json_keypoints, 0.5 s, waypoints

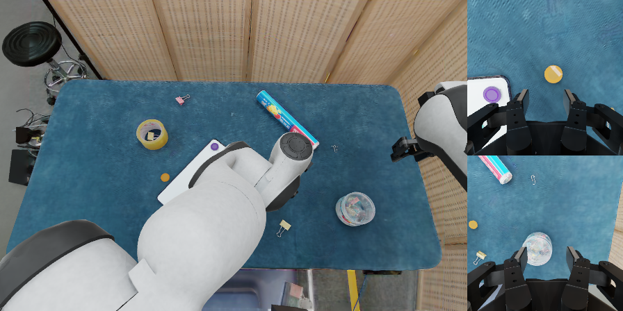R 513 -402 291, 0 0 -100, 13 -99 0, 50. L 466 -110 64, 0 -2 -100, -63 -78 1, 45. Camera 245 5 861, 37 3 -93, 10 -99 1
{"right": {"points": [513.9, -401.7, 411.3, 508.9, -366.9, 291.3, 517.8, -436.4, 291.3]}, "left": {"points": [465.5, -108.0, 184.5, 445.2, -135.6, 64.9, 485.9, -85.0, 64.0]}}

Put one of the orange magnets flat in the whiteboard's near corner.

{"right": {"points": [513.7, -401.5, 411.2, 508.8, -366.7, 291.2, 517.7, -436.3, 291.1]}, "left": {"points": [475.4, -133.4, 167.0, 455.2, -158.0, 46.9, 495.4, -107.2, 47.2]}}
